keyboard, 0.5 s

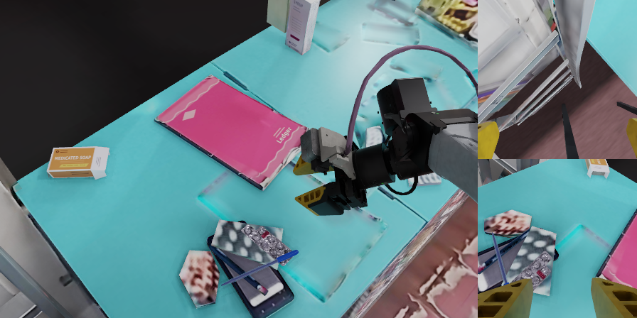R 97 549 375, -83 54 9, 1 -15 99, 43. L -397 391 179, -2 90 43, 100 -1 6, 94. Camera 698, 0 79 61, 100 0 0

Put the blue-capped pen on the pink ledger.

R> a34 f6 s39 i2 q16 j1 x1
